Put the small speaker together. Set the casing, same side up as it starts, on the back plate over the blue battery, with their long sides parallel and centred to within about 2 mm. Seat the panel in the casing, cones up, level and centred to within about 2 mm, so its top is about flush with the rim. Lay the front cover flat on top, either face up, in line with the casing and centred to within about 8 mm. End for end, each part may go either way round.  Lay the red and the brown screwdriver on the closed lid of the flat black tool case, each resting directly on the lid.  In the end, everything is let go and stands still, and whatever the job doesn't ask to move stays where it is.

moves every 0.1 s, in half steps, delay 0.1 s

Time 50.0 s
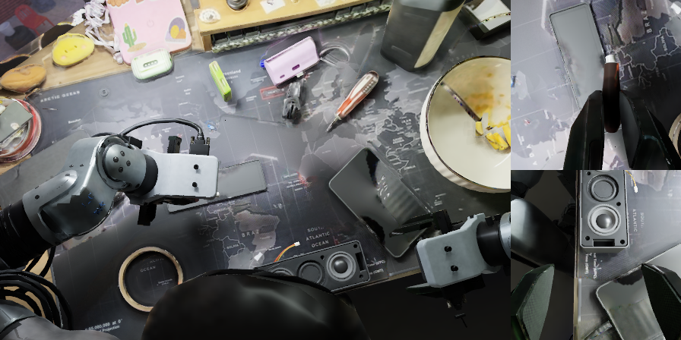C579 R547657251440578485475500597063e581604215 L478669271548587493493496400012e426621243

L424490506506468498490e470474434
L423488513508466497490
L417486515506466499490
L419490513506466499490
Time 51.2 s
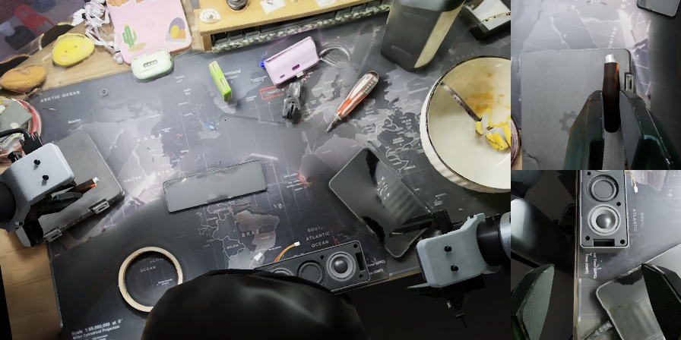C579 R547657251440578485475500597063e581604215 L439668272547585524550497413012e419615217

L485546489496498504490
L489542485494498504490
L489530487494498504490
L489518487494500504490
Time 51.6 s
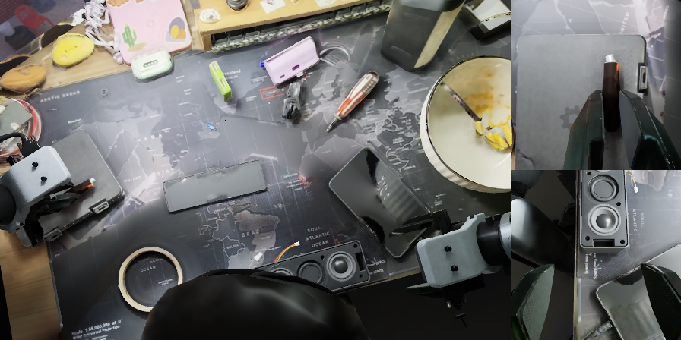C579 R547657251440578485475500597063e581604215 L438673272546585525552497414012e419617218

L489512487496500504514
L489510487496500504512
L489510487496500504509
L489510489496500504500
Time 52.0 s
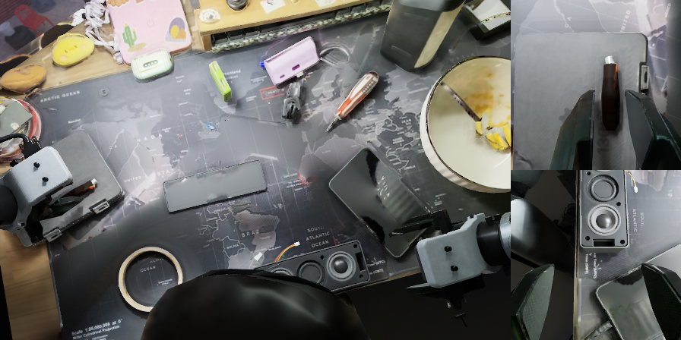C579 R547657251440578485475500597063e581604215 L437673272546585525552497414023e419618218

L491508491
L496506494
L498486496
L500466498
